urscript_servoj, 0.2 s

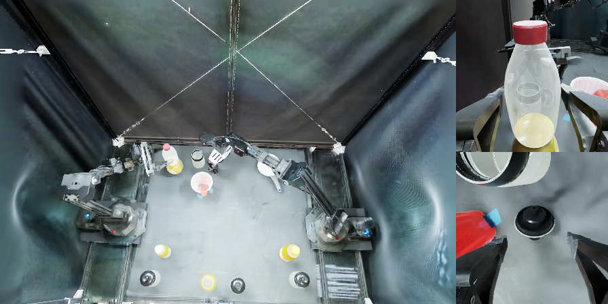R joints -36 49 -42 19 72 -3, 288 60 63, -14 32 -94, 79 -54 -30, 67. L joints 91 -2 61 75 -79 -31, 273 264 191, 33 -94 -3, -94 -33 2, 62. Camera -221 8 1250, 44 -1 -90, 3 -100 2
servoj([-0.6225, 0.8561, -0.7297, 0.3303, 1.2545, -0.0526]) # right
rq_move(1) # right
servoj([1.5940, -0.0407, 1.0711, 1.3115, -1.3852, -0.5333]) # left
rq_move(21) # left

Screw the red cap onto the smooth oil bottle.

rq_move(0) # right
servoj([1.5542, 0.0141, 1.0470, 1.1847, -1.3478, -0.4750]) # left
rq_move(91) # left
